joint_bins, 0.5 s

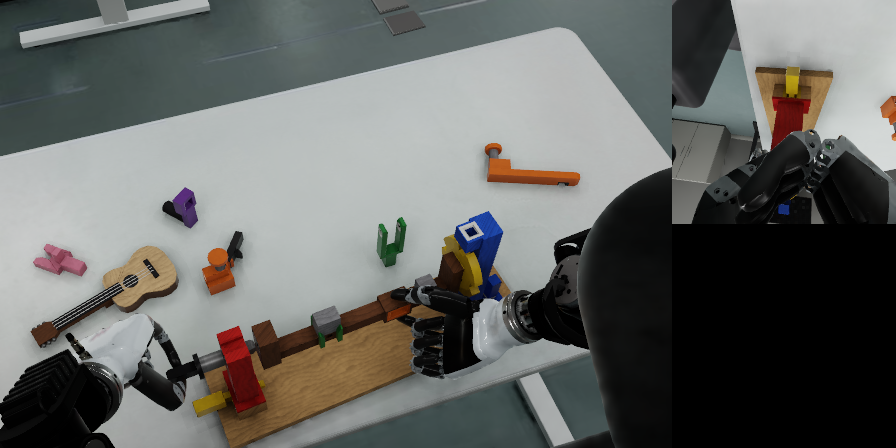R joints 79 -29 -19 103 88 -23 15, 377 -5 95, 82 57 -7, -9 0 -100, 27, tips -46 122 179, -52 173 196, -52 124 145, -72 130 134, -91 136 124. L joints -67 73 3 -123 57 8 32, 338 251 131, 0 -69 -72, 98 13 -12, 11, tips 52 118 185, 55 166 195, 55 125 144, 76 130 135, 96 133 126. Camera -14 172 858, 56 -15 -82, -26 -97 0

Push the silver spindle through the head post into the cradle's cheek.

128 128 127 127 126 128 125 0 128 128 128 128 128 128 128 128 128 128 128 128 128 128 128 130 122 128 123 132 138 137 0 128 128 128 128 128 128 128 128 128 128 128 128 128 128 128
